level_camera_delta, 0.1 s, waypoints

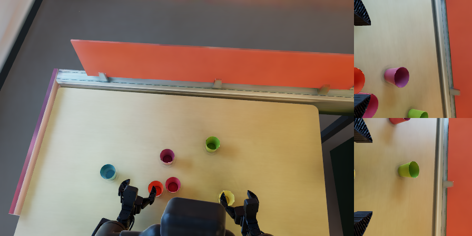R 271 1282 227, -10 58 81, 99 4 9, 105. L -145 1294 267, 20 60 77, 97 1 -26, 105. Camera 1495, 1 91 41, 100 -1 0

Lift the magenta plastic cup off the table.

L541516499494510503500
